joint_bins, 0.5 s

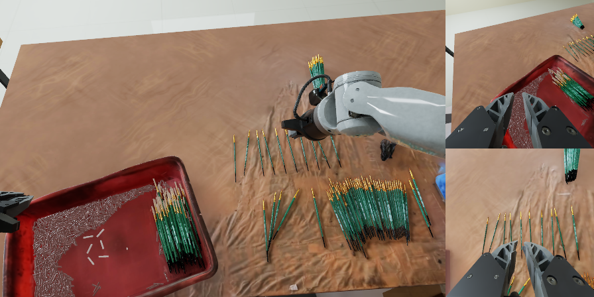R joints -167 31 156 -105 151 27 -49, 484 -198 115, 38 14 -91, -8 -98 -19, 14. L joints 147 -26 -161 -118 -48 59 -44, 355 402 213, 58 -26 -77, -42 -91 -1, 14. Camera 97 47 751, 51 -7 -86, -14 -99 0

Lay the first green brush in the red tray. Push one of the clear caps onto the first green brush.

127 222 87 168 156 64 132 45 128 128 128 128 128 128 128 45
